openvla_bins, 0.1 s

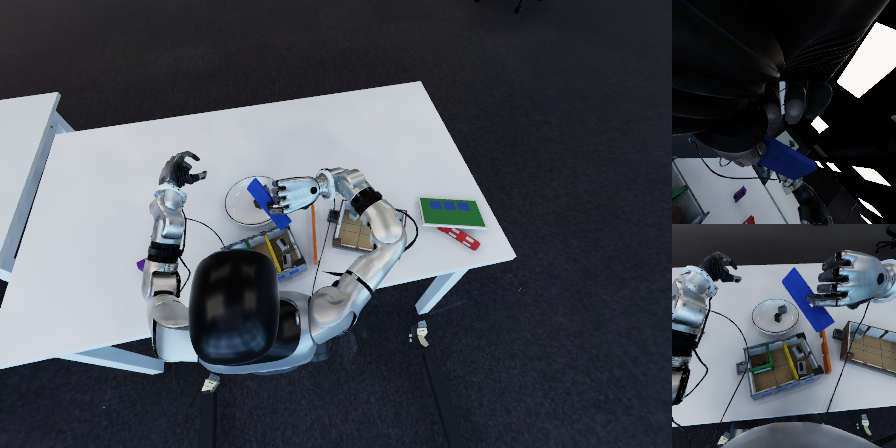R -148 -47 720, -85 7 52, 46 -35 81, 7, tips -9 -87 129, -10 -106 128, 0 -81 80, 14 -82 76, 29 -85 72. L -358 -151 836, 55 -23 80, -53 -84 12, 34, tips -8 69 135, -11 116 133, 0 80 80, 14 84 74, 31 84 74. Camera 831, 0 -50 -87

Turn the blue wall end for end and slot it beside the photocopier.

128 128 128 128 128 128 0 128 128 128 128 128 128 128 128 128 128 128 128 128 128 128 132 131 126 121 141 127 108 128 128 128 128 128 128 128 128 128 128 128 128 128 128 128
